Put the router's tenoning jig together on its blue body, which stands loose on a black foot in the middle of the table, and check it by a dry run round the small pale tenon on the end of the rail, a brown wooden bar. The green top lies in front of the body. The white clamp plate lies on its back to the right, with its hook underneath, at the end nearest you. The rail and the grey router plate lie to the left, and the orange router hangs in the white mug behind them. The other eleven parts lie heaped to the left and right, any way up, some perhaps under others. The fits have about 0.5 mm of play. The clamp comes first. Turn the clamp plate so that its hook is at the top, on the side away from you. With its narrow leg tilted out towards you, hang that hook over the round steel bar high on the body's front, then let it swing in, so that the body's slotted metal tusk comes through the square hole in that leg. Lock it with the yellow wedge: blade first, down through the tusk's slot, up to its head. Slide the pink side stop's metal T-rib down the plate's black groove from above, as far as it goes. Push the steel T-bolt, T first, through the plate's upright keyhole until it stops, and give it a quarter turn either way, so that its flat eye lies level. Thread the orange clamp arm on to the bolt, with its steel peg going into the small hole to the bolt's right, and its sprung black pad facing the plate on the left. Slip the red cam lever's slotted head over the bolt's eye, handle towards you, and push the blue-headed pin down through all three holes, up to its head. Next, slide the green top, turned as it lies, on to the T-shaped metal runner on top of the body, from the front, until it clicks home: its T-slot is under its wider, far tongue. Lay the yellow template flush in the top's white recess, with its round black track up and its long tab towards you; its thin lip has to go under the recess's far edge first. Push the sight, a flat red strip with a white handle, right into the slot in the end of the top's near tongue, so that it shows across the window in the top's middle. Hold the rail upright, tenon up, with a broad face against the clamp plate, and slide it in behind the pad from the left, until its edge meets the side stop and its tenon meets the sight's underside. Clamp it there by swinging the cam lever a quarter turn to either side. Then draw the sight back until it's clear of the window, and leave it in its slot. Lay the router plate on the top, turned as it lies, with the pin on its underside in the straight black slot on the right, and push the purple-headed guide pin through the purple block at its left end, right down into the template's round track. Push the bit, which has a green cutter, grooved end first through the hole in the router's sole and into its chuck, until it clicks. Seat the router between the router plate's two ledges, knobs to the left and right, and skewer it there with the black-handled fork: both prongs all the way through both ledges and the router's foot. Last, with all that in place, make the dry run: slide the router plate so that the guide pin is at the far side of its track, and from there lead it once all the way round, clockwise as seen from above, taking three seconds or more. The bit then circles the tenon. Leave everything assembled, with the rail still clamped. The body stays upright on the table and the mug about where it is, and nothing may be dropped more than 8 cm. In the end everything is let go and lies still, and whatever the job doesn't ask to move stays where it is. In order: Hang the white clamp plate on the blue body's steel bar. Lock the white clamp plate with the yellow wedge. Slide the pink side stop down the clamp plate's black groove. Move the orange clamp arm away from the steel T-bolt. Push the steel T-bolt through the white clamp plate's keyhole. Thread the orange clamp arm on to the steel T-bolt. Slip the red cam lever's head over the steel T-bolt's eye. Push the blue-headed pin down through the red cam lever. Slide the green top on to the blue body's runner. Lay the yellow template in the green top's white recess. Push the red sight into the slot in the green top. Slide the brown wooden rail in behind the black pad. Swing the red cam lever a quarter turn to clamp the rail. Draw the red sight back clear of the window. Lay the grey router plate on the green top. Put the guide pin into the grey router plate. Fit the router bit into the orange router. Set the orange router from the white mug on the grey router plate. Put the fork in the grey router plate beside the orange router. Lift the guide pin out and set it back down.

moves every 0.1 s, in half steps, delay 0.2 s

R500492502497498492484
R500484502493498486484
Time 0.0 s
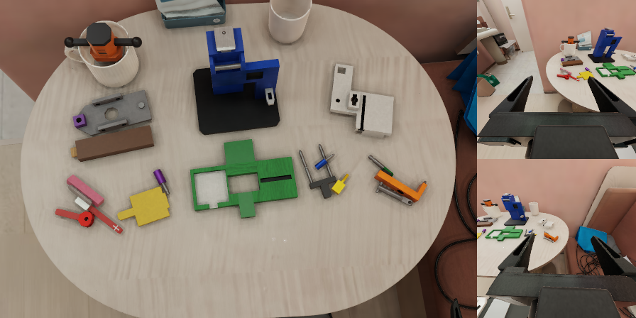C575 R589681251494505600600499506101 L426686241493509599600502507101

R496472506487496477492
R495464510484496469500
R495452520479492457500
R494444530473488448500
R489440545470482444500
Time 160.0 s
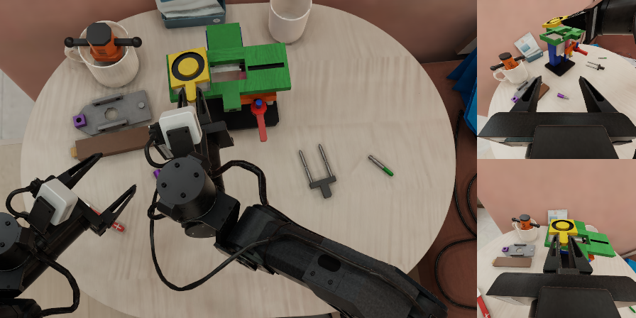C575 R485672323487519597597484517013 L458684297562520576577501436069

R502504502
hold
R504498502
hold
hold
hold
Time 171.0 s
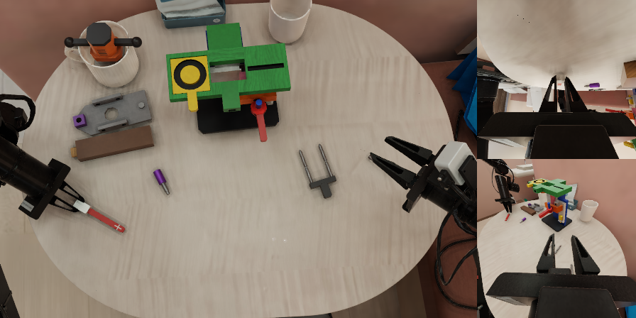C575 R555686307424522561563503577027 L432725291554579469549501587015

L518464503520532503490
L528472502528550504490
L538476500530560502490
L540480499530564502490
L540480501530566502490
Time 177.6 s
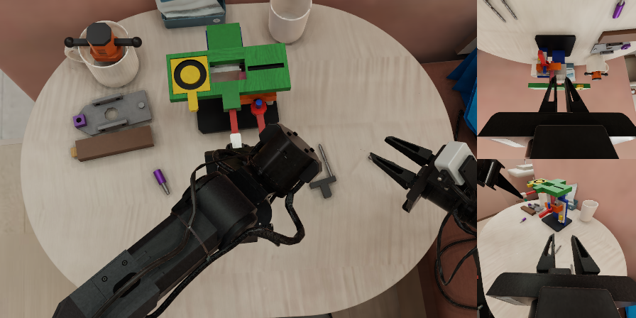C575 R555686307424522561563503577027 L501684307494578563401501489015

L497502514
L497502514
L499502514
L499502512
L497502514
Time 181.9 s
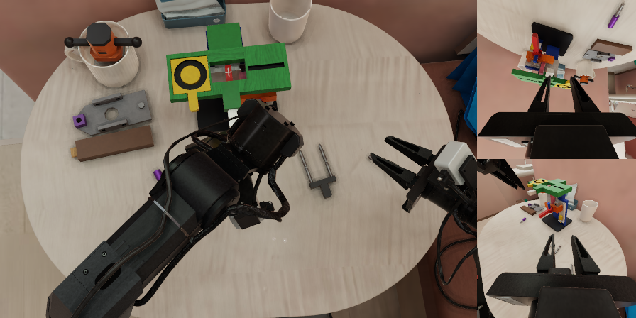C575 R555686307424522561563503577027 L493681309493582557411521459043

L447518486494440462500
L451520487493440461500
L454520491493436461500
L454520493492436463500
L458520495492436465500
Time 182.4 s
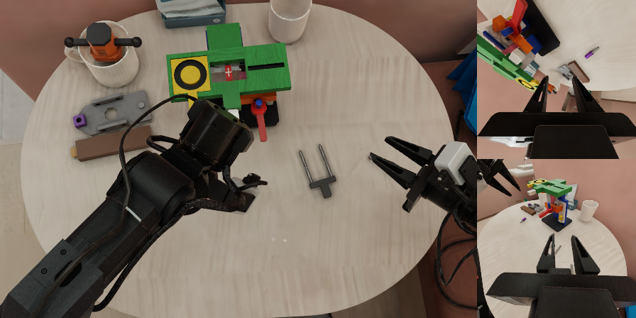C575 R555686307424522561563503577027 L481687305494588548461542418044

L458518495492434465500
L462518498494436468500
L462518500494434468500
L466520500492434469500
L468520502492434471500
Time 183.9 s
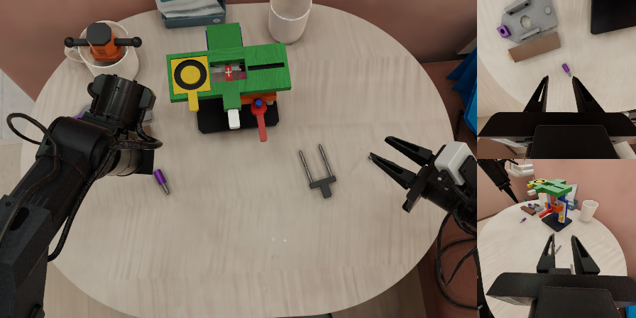C575 R555686307424522561563503577027 L460703307505598521600494506044

L489520519487432479500
L487520519485432481500
L491520521485430483500
L492520524485430483500
L494520524485432483500
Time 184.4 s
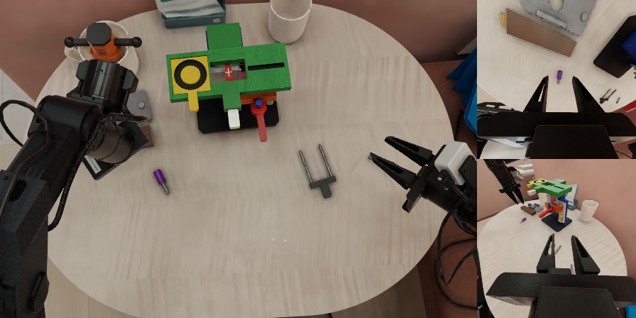C575 R555686307424522561563503577027 L457708311510599514573483567044

L494520526483430485500
L496520528483432485500
L498520530483434485500
L500516528485442489500
L502514526487450489500
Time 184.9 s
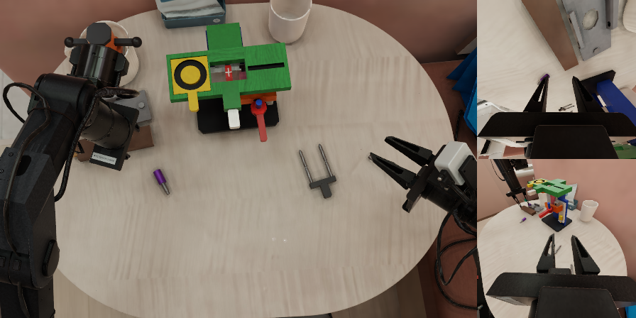C575 R555686307424522561563503577027 L456713317518598507515490598044

L505510522493462491500
L501506518494472496500
L503502512496482496500
L503502510496488496500
L500502506498490498500
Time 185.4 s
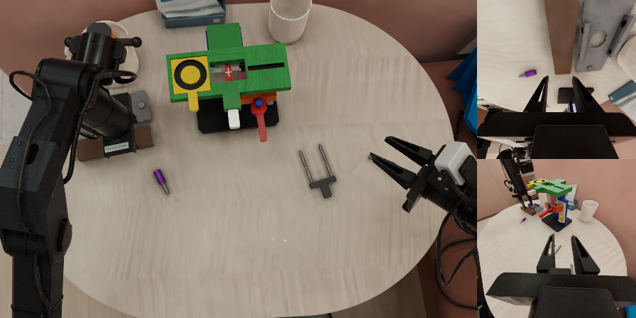C575 R555686307424522561563503577027 L457716321521598505483498599044

L500502506500492498500
hold
L500496504
L500496504
L500496502
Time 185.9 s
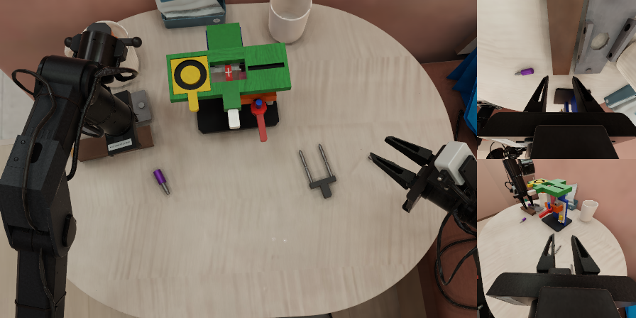C575 R555686307424522561563503577027 L457717322522597504479500598044

hold
hold
L500496502
hold
L508518505
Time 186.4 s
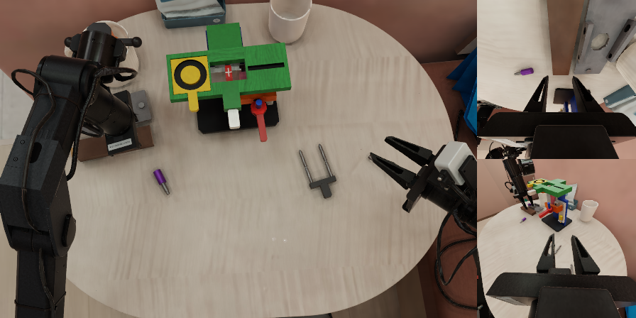C575 R555686307424522561563503577027 L457717322522597504478500598044

L514538507502500496500
L514544503
L510540495
L510526497
L508516497
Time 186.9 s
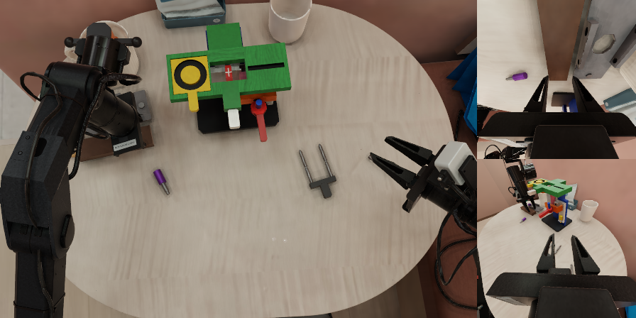C575 R555686307424522561563503577027 L459724324524597506478499597044

L506510498
L504508498
L504506498
L504504496
L504502498500500502460
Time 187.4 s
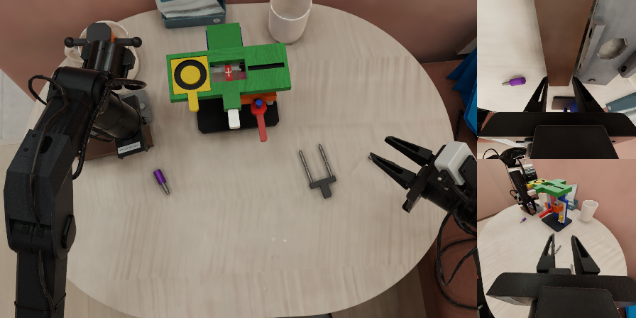C575 R555686307424522561563503577027 L459726324524597506478499597044

L504504496498500502460
L504502498498502500465
L502500498500502500465
L500502500500500502465
hold
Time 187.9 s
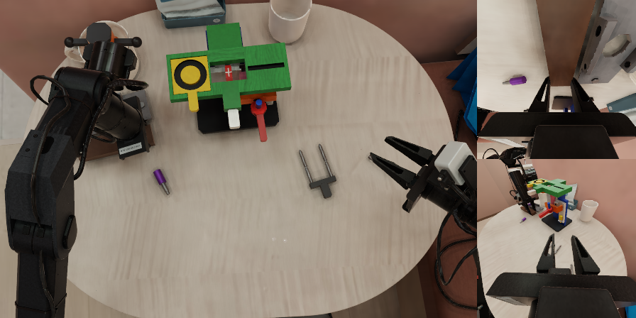C575 R555686307424522561563503577027 L460726323524597506478500597036

hold
hold
hold
R488504503500498498509 L500486502
R474508506500496498509 L500472502502500500490
R453516509498492498505 L502460506
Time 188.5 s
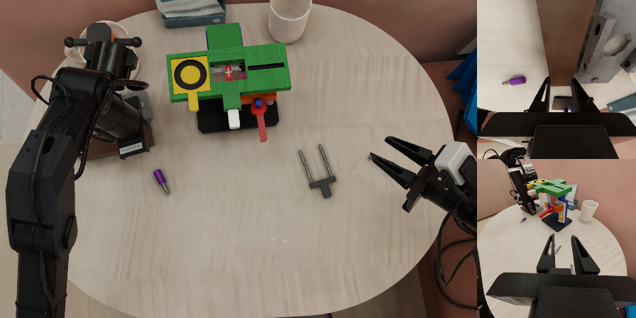C575 R555686307424522561563503577031 L460726323524597505478501598036

R439524512496490496500 L502454502506502500490
R417530515498486494500 L511460493508506503490
R399536517498484494500 L520472477508510505490
R397540515496482494500 L533480460512516507490
R403538514496484494500 L539486448515520509490
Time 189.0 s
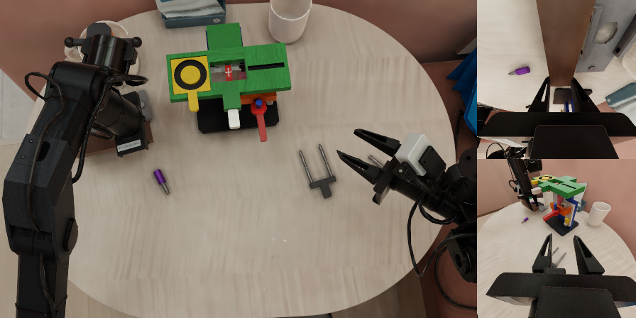C575 R539690310420525555557500582035 L462718322522597508481496598036

R427530513498488494500 L550486433521528513490
R441524508498490494500 L559484424527536516490
R461516507498494496500 L570484414533544520490
R474510504 L572484413536548526490
R482508503 L571486418538548529490
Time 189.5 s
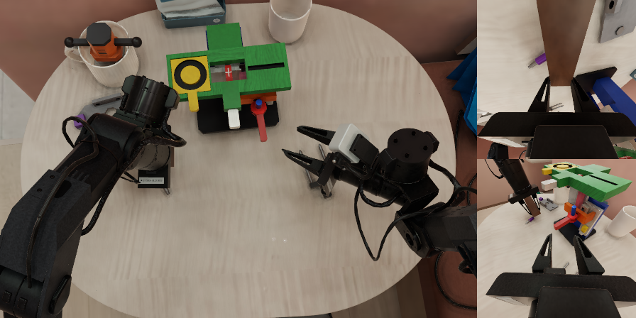C575 R522697313416530546548500588035 L474715307512596525509474596036

R486508501500498498500 L569488426540550531490
R492504501 L562490442540548533490
R496502500 L559492452540546535490
L550498471542544537490
L543502483542542539490
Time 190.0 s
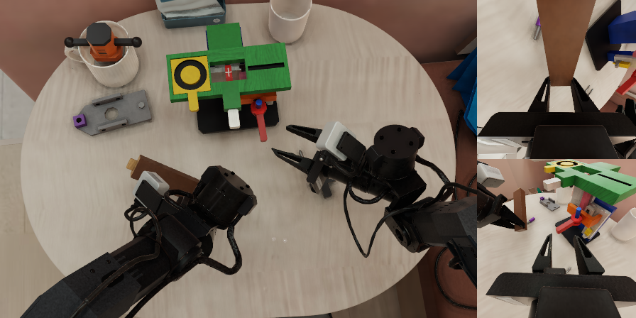C575 R520697314416530545547499588035 L490712292501584555557455568036

L530508504539534541490
L521514517539532543490
L508516535535526540490
L497518546534518538490
L486520559530512534490
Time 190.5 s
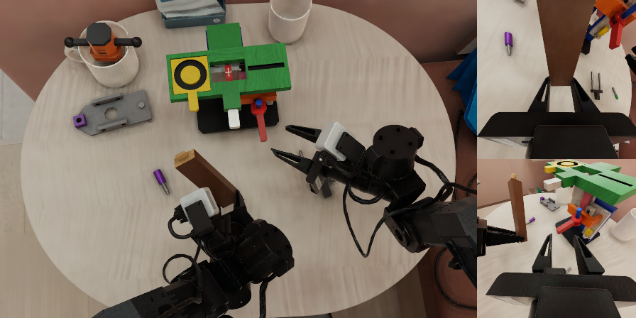C575 R519697313416530545547499588035 L498713294496557582590466528036

L480522567526508530490
L473522578526504528490
L470520586526504526490
L464522586521500521490
L463520582517498517490
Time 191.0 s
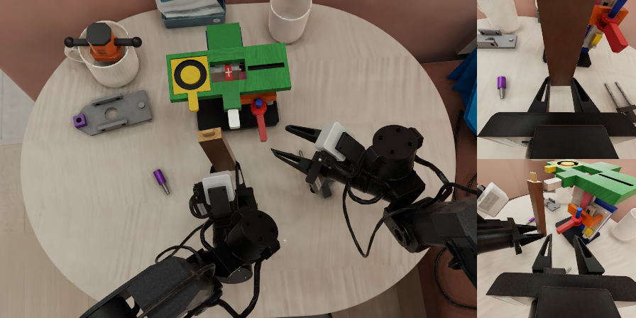C575 R519698313416530545547499588035 L494717312491533594599491512036

L473510568513500511490
L482504555510500505490
L492500538
L500494528
L501494520
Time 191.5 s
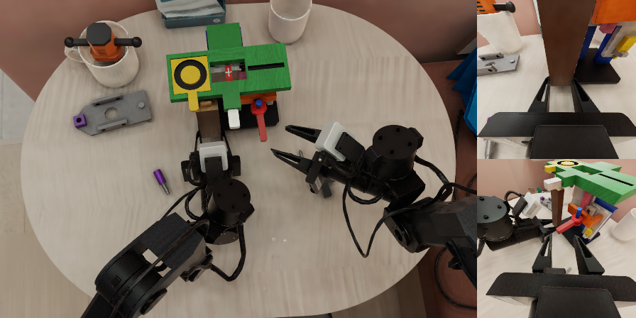C575 R519698313416530545547499588035 L489721326488524596599501512036

L501494516
L499496510
L500498506
L498498504
L498498504
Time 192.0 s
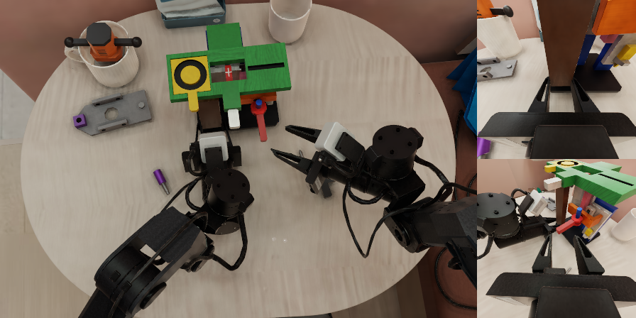C575 R519698313416530545547499588035 L489720329488523597599500512036

L498498504
L498498502
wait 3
L499498508
L501500512
L499500510
L499504510498500502490
L501504512
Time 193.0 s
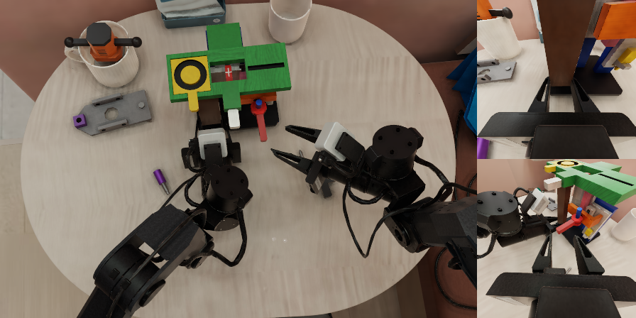C575 R519698313416530545547499588035 L489720331489523597599500512036

L499502510
L499502510500500502490
L501504512498502504490
L501504508
L504500504
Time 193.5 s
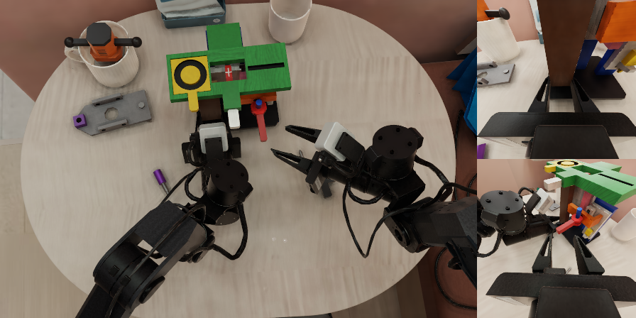C575 R519698313416530545547499588035 L489720333489524597599502511036

L508500503
L510500503
L510500503
L514500503
L516500501500498500490
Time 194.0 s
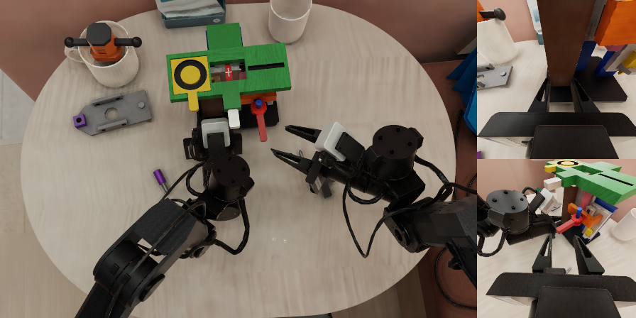C575 R519698313416530545547499588035 L490720335489524596599502511036

L516500501
L518500501
L518500501
L520500501
L518500501
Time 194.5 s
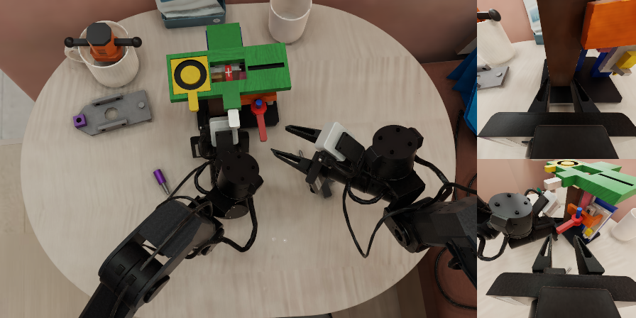C575 R519698313416530545547499588035 L493720335487524596599503512036

L518498501
L518498501
L516498501
L512498501
L510498501
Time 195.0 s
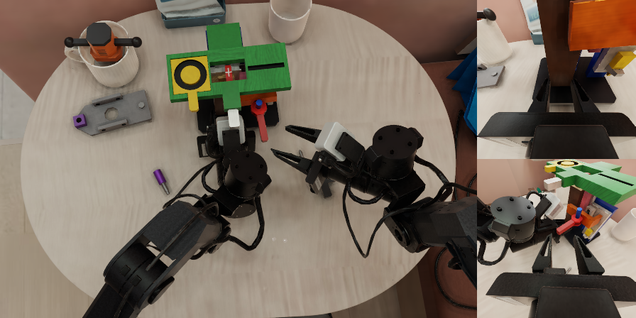C575 R519698313416530545547499588035 L496720336488524596599503512036

L508498501
L508498501
L508498501
L508496501
L506492500
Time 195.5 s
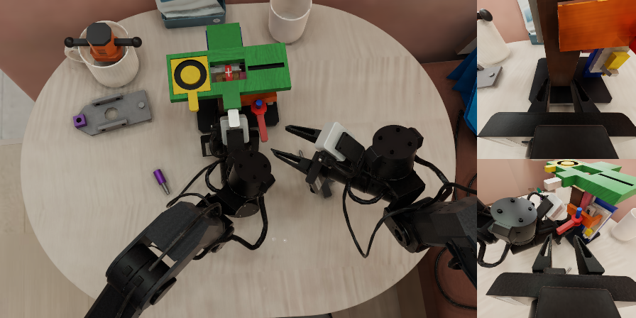C575 R519698313416530545547499588035 L497720336488524596599503512036

L504488500
L504486500
L504484500
L504480500
L504478500
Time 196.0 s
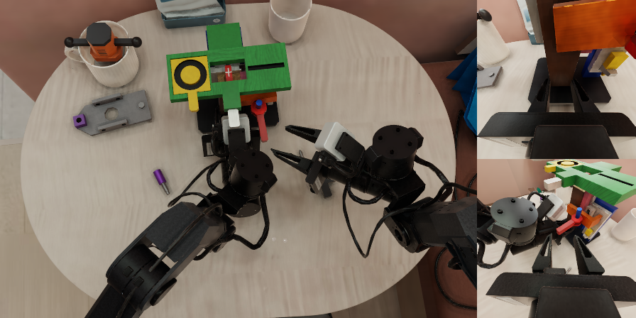C575 R519698313416530545547499588035 L497720336487525596599503512036

L504482500
L502490500
L502498500
L502500500
hold
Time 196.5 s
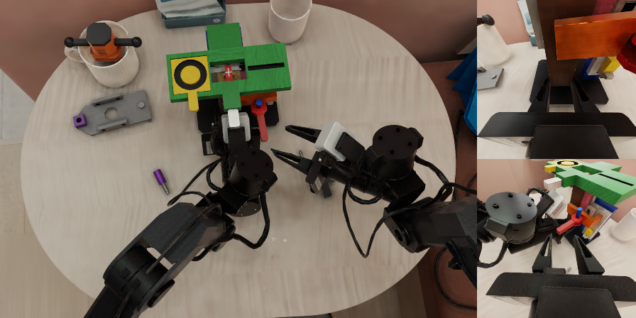C575 R519698313416530545547499588035 L497718336488525596599503512036

hold
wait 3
R487506509500498502500
R473512516498496504500
R469516516
R471514514
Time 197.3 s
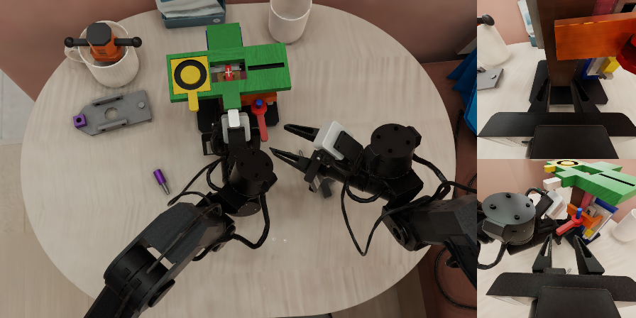C575 R517699315416530544546500589035 L497718336488524596599503512036

R477508511
R483506509
R490504505
R492504503
R500500506
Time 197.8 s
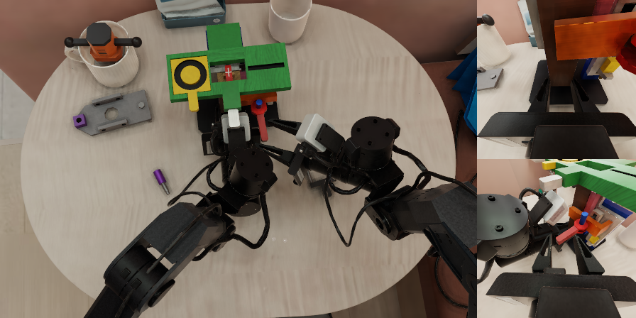C575 R512701317415530543545500589035 L497718336488524596599503512036

R505500510
R509498509502496502500
R514498507502494502500
R517500509502494502500
R519498511502492504500
